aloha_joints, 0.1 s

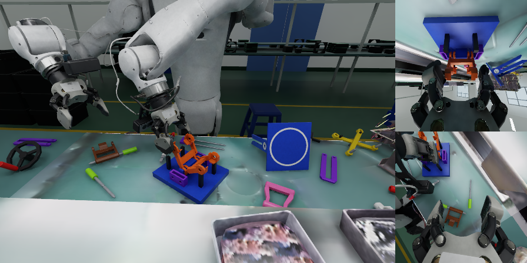R joints -84 -30 96 -117 -19 -32 66, 400 -264 180, 41 55 -73, 81 -59 1, 90. L joints 158 114 -140 -70 3 -37 -69, 388 -35 99, 28 38 -88, -80 60 0, 81. Camera 844 18 394, -87 0 -49, 0 100 0
[2.756, 1.987, -2.446, -1.226, 0.046, -0.651, -1.210, 0.67, -1.471, -0.529, 1.673, -2.037, -0.325, -0.554, 1.150, 0.75]

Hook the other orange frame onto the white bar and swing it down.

[2.767, 1.982, -2.447, -1.224, 0.056, -0.639, -1.187, 0.65, -1.471, -0.529, 1.673, -2.037, -0.325, -0.554, 1.150, 0.75]
